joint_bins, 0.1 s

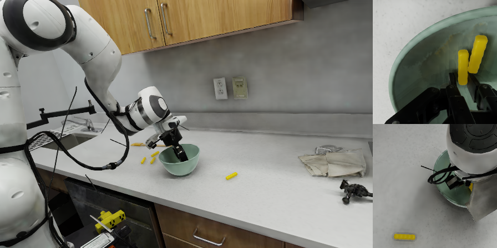R joints 5 12 13 -135 -39 142 69, 502 110 27, 14 -31 -94, 33 91 -26, 21. Camera 118 -556 467, 50 80 -32, 80 -57 -17

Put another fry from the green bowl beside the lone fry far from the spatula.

126 130 130 132 137 122 119 63
